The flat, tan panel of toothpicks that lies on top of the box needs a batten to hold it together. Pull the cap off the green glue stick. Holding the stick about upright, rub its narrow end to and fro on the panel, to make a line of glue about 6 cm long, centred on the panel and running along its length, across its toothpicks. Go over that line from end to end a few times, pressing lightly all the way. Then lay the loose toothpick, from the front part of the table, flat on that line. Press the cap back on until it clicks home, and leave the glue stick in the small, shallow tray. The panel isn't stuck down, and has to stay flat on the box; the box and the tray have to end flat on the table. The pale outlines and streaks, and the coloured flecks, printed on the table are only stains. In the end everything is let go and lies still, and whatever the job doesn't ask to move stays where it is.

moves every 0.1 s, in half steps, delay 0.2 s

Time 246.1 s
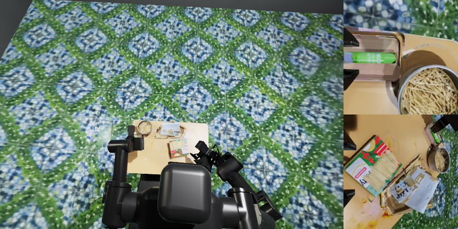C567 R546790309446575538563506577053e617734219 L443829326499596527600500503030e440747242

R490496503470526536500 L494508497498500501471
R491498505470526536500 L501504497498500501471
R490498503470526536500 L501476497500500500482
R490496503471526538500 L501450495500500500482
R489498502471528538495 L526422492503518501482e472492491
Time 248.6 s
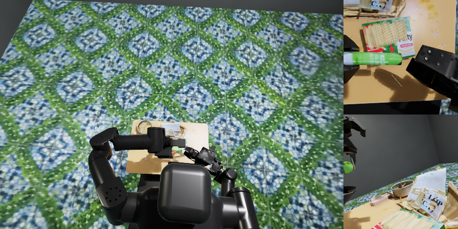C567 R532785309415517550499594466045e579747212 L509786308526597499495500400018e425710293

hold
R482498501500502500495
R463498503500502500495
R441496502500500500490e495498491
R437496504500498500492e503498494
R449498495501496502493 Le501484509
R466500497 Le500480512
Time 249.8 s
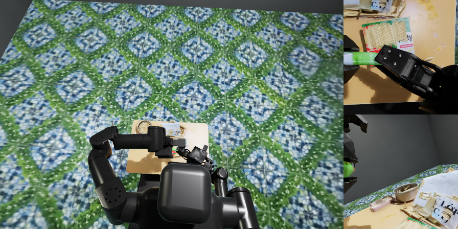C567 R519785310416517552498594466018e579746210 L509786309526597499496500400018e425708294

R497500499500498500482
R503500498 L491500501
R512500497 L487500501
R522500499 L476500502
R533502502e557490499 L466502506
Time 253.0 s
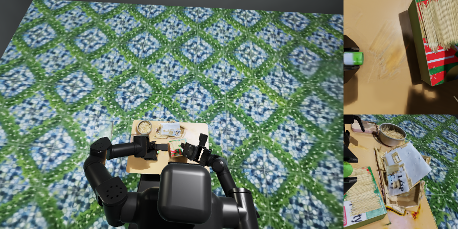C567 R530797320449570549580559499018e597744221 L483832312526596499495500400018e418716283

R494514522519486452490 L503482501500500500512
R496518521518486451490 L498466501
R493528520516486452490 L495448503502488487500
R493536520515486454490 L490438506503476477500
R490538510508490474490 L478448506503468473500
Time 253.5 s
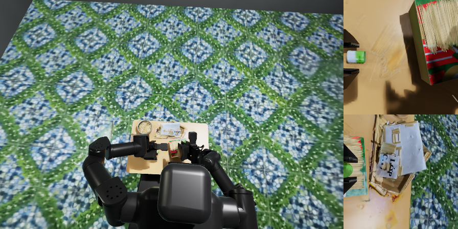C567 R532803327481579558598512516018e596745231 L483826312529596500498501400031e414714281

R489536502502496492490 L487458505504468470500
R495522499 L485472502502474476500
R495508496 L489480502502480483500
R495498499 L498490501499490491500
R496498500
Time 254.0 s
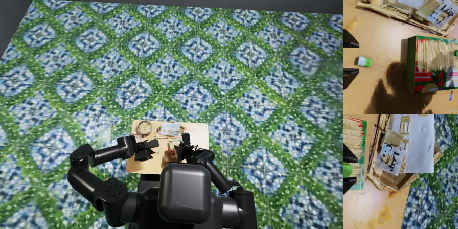C567 R531810328488579560598500520018e593746236 L479816313547587512524501403031e402709271

R496498500
R496498500
R497498499
R497500499
hold
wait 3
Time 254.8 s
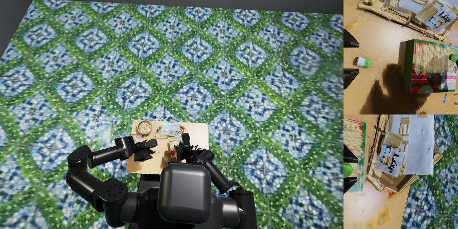C567 R531810328488579560598500520018e593746236 L479816313548587512525500403031e401709270

R499510498
R497520499
R498522497
R499518498
R500510500
R501506497
R502504496
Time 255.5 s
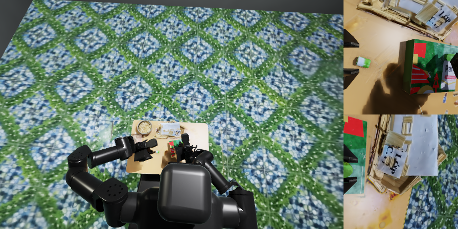C567 R530813329488578561598500520018e592746236 L479816313548587512525500403031e401709270

R502504496
R502504496
R502504496
R502504496
R501504497
R501504497
R501504497
R501504497
R501504497
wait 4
R488502495
R473504493
R455504489
R442504483
R438504480
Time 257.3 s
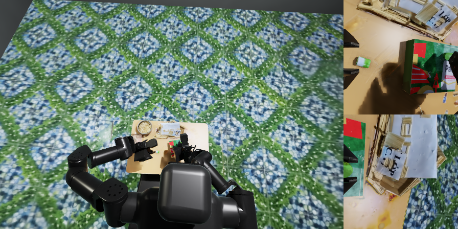C567 R527813329489578561598499519018e589747237 L479816313548587512525500403031e401709270

R439504482e476504514
R447504484e484500516
R453504486
R486502492
R515502498
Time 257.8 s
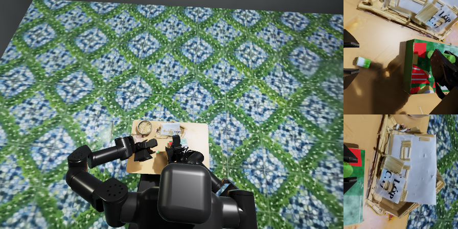C567 R515813326489578561598499519018e585748238 L479816313548587512525500403031e401709270

R544502505
R559502510e551488508
R566502515e553486509
R568500518
R561502514
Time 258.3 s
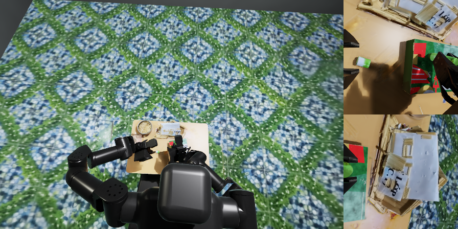C567 R521813326486579560598501521018e590747239 L479816313548587512525500403031e401709270

R554502513
R518502503
R488504495
R460504491
R443502484
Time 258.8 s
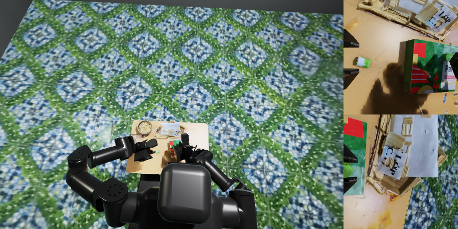C567 R529813329488578561598499520018e594745240 L479816314548587512525500403031e401709270

R433502481
R436504481
R445504485
R453504486
R486502492
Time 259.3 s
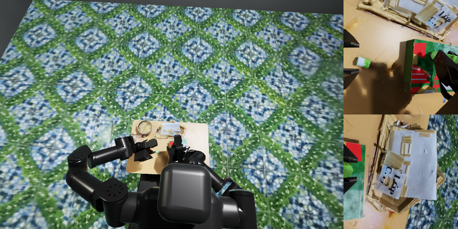C567 R516813326489578561598499519018e588747240 L479816314548587512525500403031e401709270

R515500498e528494512
R542500506e545490511
R558500513
R565500516
R567502517
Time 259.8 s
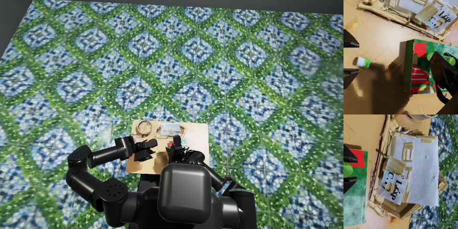C567 R519813326486579560598501521018e590746242 L479816314548587512525500403031e401709270

R559502515
R550500511
R515502503
R486504496
R458502492
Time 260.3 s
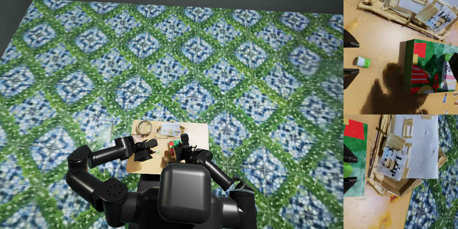C567 R529813328487579560598500520018e597744241 L479816314548587512525500403031e401709270

R443502484
R433502481
R436502481
R444504483
R453504486
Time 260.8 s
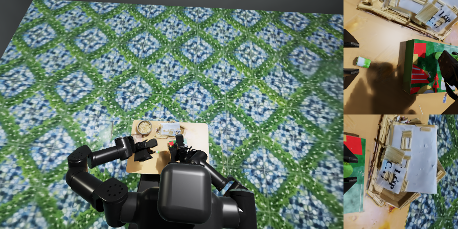C567 R519813327489578561598499519018e590746242 L479816314548587512525500403031e401709270

R487502494
R515500498
R542500506e541490507
R558500513e548488507
R566500518
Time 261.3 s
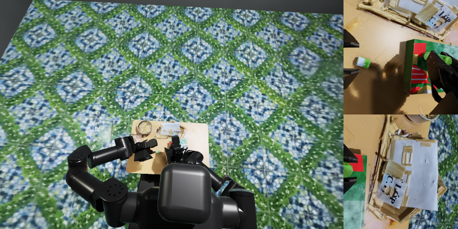C567 R516813325487579560598501520018e589746242 L479816314548587512525500403031e401709270

R565500516
R559500515
R551500512
R529500506
R514500504
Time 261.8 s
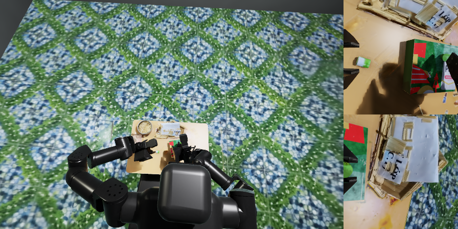C567 R528813328487579560598501521018e597744243 L479816314548587512525500403031e401709270

R504500500
R504500500
R504500500
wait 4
R503476501
R503450501
R533428490507494505490 L519500489502510503500
R568420477517488509490 L536500479503522505500
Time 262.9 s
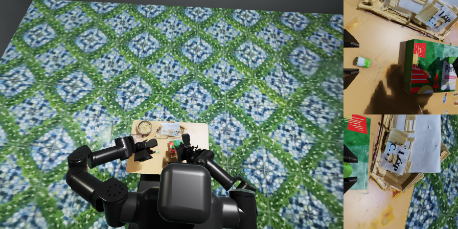C567 R532811327489580559598499520018e604740240 L479816314548587512525500403031e403709271

R601436463517486506490 L572498461502538508500
R600444454517484506490 L585500451504548511500
R602446453517484506490 L600498445503554510500
R603450450516486504490e594390439 L591500445504552511500
R581460460514488504490e566406455 L590500448504552511500e573526546
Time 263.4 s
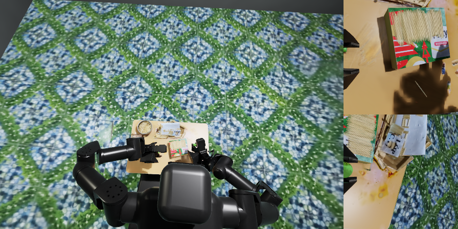C567 R555795318476570568595501532018e626725230 L496816304543590499491503400031e412713279

R560472468508490502490 L591500445503554512500e584526546
R528482484504496502490 L592500447504552511500
R505490497 L589502451504552511500
R489492502 L578520462505552513500
R491490505 L571536471505552513500
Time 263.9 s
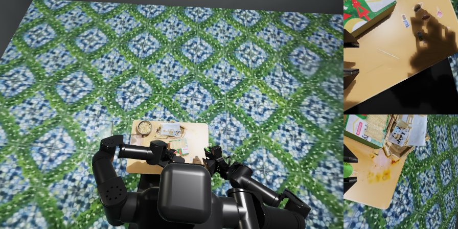C567 R569790312472566570593500537018e639709223 L518816291531594485450503414031e431718290

R491490505 L545546486504540511500
R491490505 L526550501505528509500
R494494506 L503534510504514507500e527516491
R496496505 L498512504e502512492
R498496504
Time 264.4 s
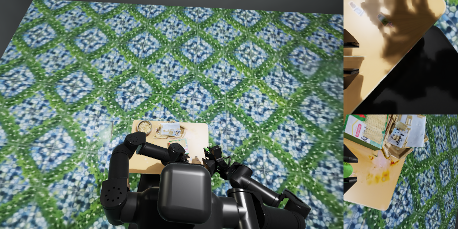C567 R568790312471565570593501537018e639709223 L532825286516597480422500438031e454720295

hold
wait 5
L500510500500500500492
L501518502500498500492
L501530502500498500489
L503536501500500500493
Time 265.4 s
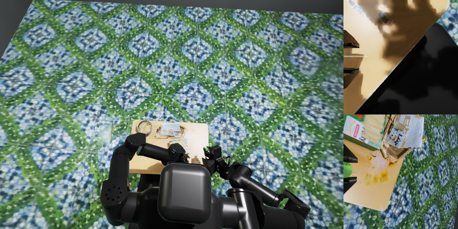C567 R568789312471565571593501537018e639709223 L531827287516597480422500437025e455722294

L501530502e504524479
L498520501e498522480
L501508497
L499506498
L496506498
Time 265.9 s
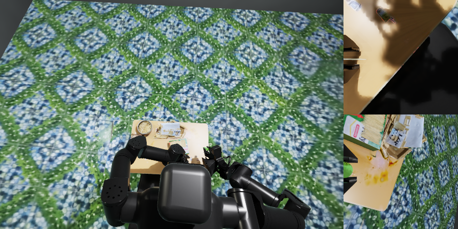C567 R568789312471565571593501537018e639709223 L532832287516597480422500438018e456726291

L496506498
L496504498
L496506498
L496506498
L496506498
L496506498
L496506498
L495506496
L495506496
L496506498
L496504498500500500482
L495506496500500500482
L494506497500500500490
L495504499
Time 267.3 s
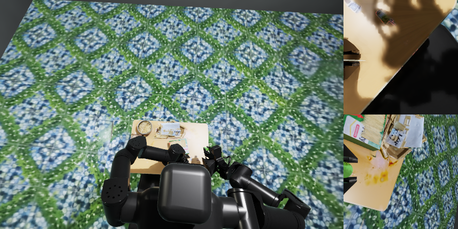C567 R568789312471565571593501537018e639709223 L533832287517597480422501438000e456726291

L496504498
L496504498
L496480498
L496454498
L500418512500490500500
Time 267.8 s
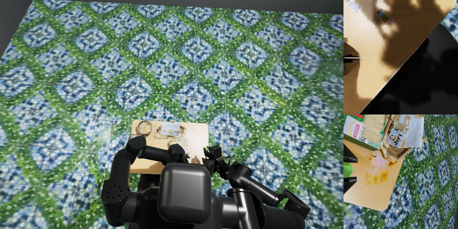C567 R568789312471565571593501537018e639709223 L532831287517597480422501437000e455725291

L502396527500482500500
L502422547501468497500e459492501
L500458560502456496500e468512484
L491488561499448498500
L495496563499448498500
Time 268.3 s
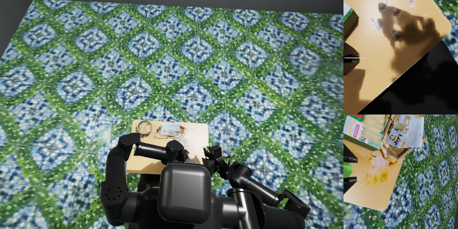C567 R568789312471565571593501537018e639709223 L529815295520597485438500421000e447722293

L490502568499448498500
L488502567499448498500
L488502567502448499500
L489502566502448499500
L493502564499450498500
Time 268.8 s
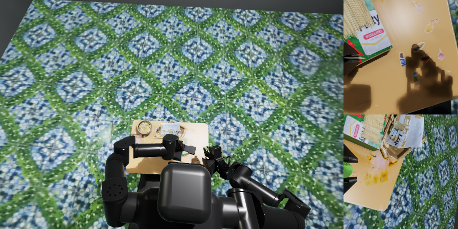C567 R568789312471565571593501537018e639709223 L526815312525597496480501402000e446728287

L492502567499448498500
L492502555499458498500
L494500538499470498500
L498500520500484500500
L504498507
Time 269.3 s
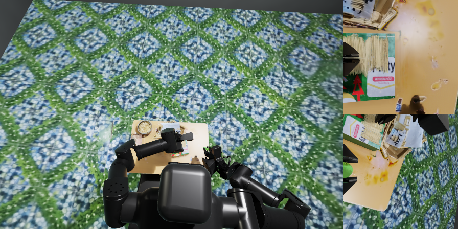C567 R568789312471565571593501537018e639709223 L524816326525597505518501402000e450732283

L504498500
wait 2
L504498502
hold
L506512499
L509524495499500498500
L505526493
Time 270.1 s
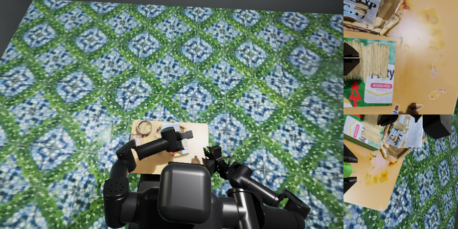C567 R568789312471565571593501537018e639709223 L524816326525597506521501402000e451733282

L501522497
L500512500500500500514
L499506498500502500512
L499502498500502500509
hold
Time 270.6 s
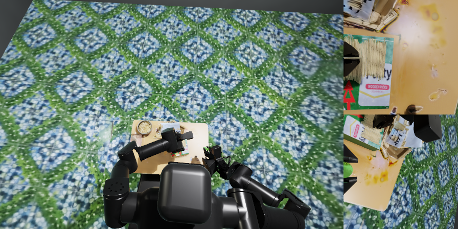C567 R568789312471565571593501537018e639709223 L526820326526596505521500402010e453734281

hold
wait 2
L496476500
L492450498
L450454485502508499511
L407474470502516499511
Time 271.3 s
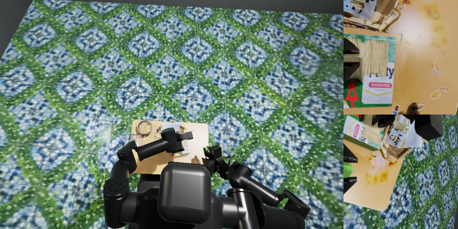C567 R568789312471565571593501537018e639709223 L524816325525597505520500402011e447732281

L376496461501520502518
L387498456499522498512
L391520459499520498513
L390538462500520500507
L417546464498516501500
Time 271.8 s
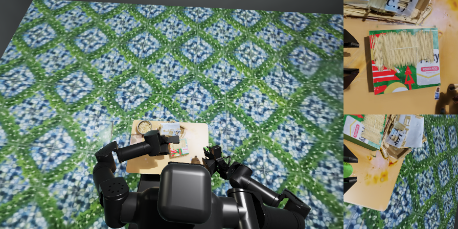C567 R568789312471565571593501537018e639709223 L496815318527596502504501400033e424726277

L441546474498512501500
L477526488500506500500
L487512494
hold
hold
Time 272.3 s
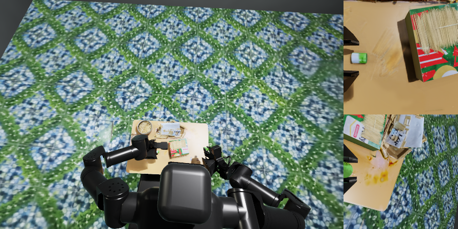C567 R568789312471565571593501537018e639709223 L483823313526596499496500400037e414723272

R490500499496502509490 L503512498
R480500498490504519490 L502524499
R467498498484506532490 L499538498498502501492
R458498499477510541490 L497548499498502501492
R454496501477512543490 L496536498500500500494
R454496501477510543490 L494522497
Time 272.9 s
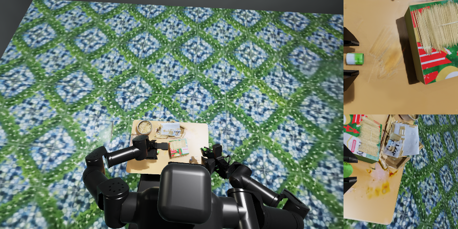C567 R561789311459565564591526532018e637711223 L484829313527596499494500400031e416724272

R454496501477510543490 L497508499500500500470
R455496503477510543490 L500504500500500500470
R454498501477512543490 L500478500500500500482
R457498502477512543490 L500454500498500501482
R453498499475510544490 L507418505500500500482
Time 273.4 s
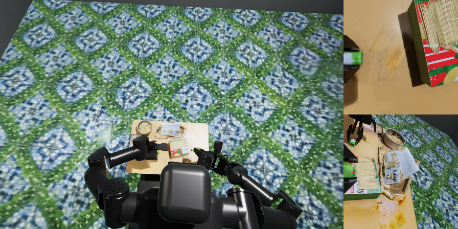C567 R548787311439558555575565514018e633718222 L483830312526596499494500400018e416724272

R454498501475510544490 L517392509
R454498501477510543490e463540491 L537384513
R454500501477510543490e460542491 L551388517
R456500500475512544490 L557392518e518494527
R455502498475512544490 L555394519e525494532
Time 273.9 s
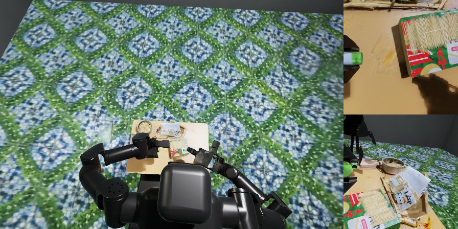C567 R535786310423540550542590491018e625727221 L488807313526597498495499400018e413719275

R452500497475510544490 L547414517
R451502496473510545490 L536434514
R461502497479508535490 L517468506
R470504496484506525490 L508488502
R486504499493502511490
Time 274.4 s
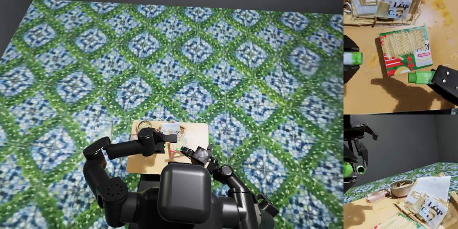C567 R524784310416520551504595469018e617734221 L498788317526596499494500400018e417717281

R495504499
hold
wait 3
R497502499 L504494491
R496502500 L507492480500498500490
R493502500 L517488469
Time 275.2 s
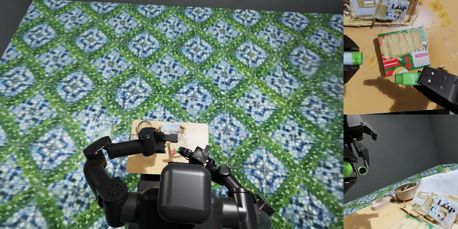C567 R522785310416517551499594466018e614736221 L498788316526597499495500400018e418717282

R493502500 L522488462
R493502500 L525490472
R491500501 L522494483
R491500501 L523496492
R491500501 L523500496
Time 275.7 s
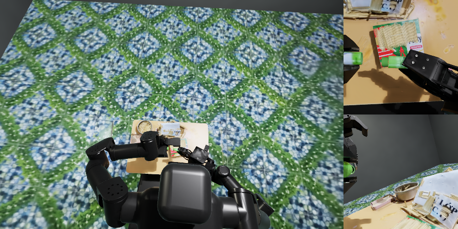C567 R521785310416517551499594466018e613737221 L502786309526596499495500400018e420719282

R491500501 L522500499
R491500501 L521500500
R491502501 L521500500
R491502501 L519502501
R486502499 L522500499
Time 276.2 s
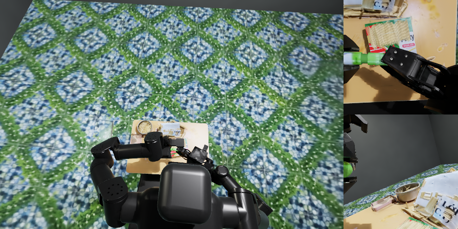C567 R519785310416517551498594466018e612738222 L507785309526597499496500400018e425721284

R480500498 L526498497
R482498497 L521496497
R484496493 L520496495
R492496491 L511496496
R499496491 L504496495
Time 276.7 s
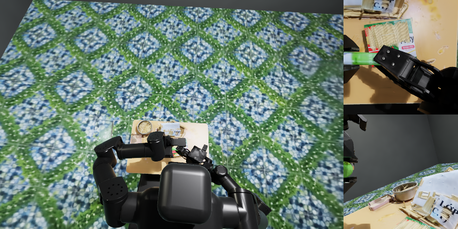C567 R518785311416518552499594466018e611738222 L509786309524597499498500400018e427722285

R502496492 L497496495
R505498493 L490496499
R504500495 L491498501
R505502497 L494500501
R503504498 L495502503
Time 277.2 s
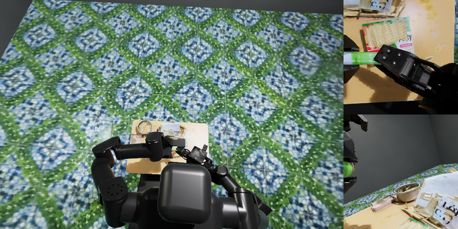C567 R518784310415517550498594466018e611738222 L508785308527596499495500400018e425721284

R503504498 L495502503
R503504498 L495502503
R503504498 L495502503
R504504500 L495502503
R504502500 L495502503
R503502501 L495502503
R503502501 L495502503
R503502501 L495502503
R503502501 L495502503
R503502501 L495502503
R503502501500502500526 L495502503
R503502501500502500526 L495502503
R503502501500500500522 L496502505
R498498501500500500506 L506498499
L506498499
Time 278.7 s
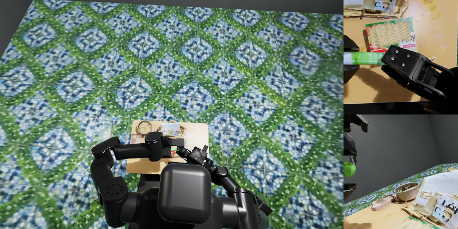C567 R519785309416517551498594465042e612738221 L507786309526597499496500400018e425721284

L503498498
hold
R513498499 L478500501
R529500497 L453500502
R555502499 L422514508498476501490
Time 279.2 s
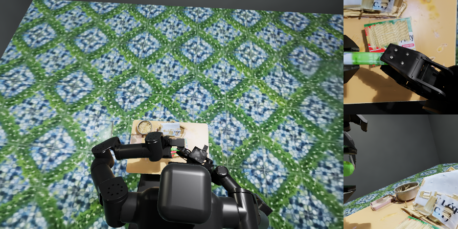C567 R519785310416517551498594466042e612737221 L507785309527596499495500400018e424722282

R570504497 L410526512498456501490
R565506497 L416536514498446501490
R549506497 L430536515499442498490
R524504498 L435538515497440499490
R511504498 L430538515497438499490
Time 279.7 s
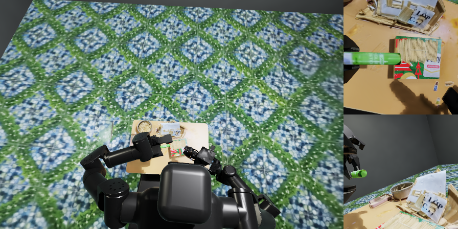C567 R532784309416517551498594466042e619733221 L488791313525597508525501403018e415725270

L429536518498438501490
L422534524498430501490
L414540524497426499490
L417542520497430499490
L426542515497436499490
